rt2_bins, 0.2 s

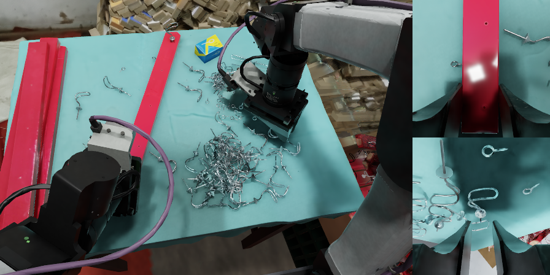R 293 -251 31, -10 -8 -99, 69 -72 -1, 24. L 242 78 23, 73 -27 -62, -35 -94 0, 39. Camera 51 -3 549, 43 -14 -89, -17 -98 7

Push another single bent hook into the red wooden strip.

0 128 128 128 128 127 128 184 128 128 128 128 128 128 155
